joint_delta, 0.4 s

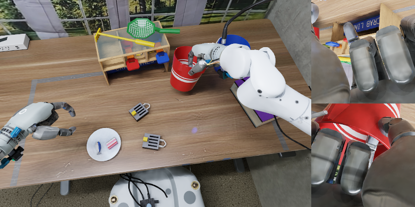R joints -23 -58 -42 -125 -22 -51 44, 576 -183 186, -4 16 -99, -95 31 9, 0, tips -48 -156 227, -47 -163 228, -23 -143 136, -2 -144 133, 17 -150 125. L joints 85 46 -21 -123 16 -11 -33, 436 230 189, 5 -43 -90, 100 9 1, 36, tips -80 140 220, -80 186 221, -45 148 126, -24 151 123, -4 157 116. Camera 158 3 772, 46 -6 -89, -15 -99 -1

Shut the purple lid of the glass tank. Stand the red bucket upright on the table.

R528506439561435520490499t500500500i500500500 L494522516469536536485502i500500500
